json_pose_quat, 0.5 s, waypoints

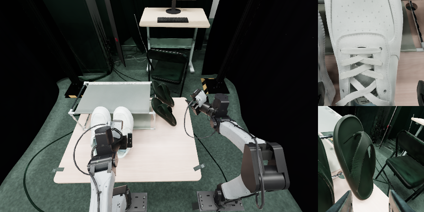R 459 -116 240, 76 61 -20, 64 -70 32, 39. L 270 257 190, 77 0 -63, -2 -100 -3, 97. Camera -52 65 816, 63 -1 -78, -2 -100 0
{"right": {"position": [0.459, -0.116, 0.240], "rotation": [0.108, -0.680, -0.374, -0.621], "gripper": 0.039}, "left": {"position": [0.270, 0.257, 0.190], "rotation": [0.009, -0.903, 0.016, -0.428], "gripper": 0.097}}

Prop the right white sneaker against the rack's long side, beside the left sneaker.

{"right": {"position": [0.459, -0.116, 0.239], "rotation": [0.109, -0.681, -0.375, -0.619]}, "left": {"position": [0.243, 0.254, 0.251], "rotation": [0.006, -0.913, 0.016, -0.407], "gripper": 0.098}}
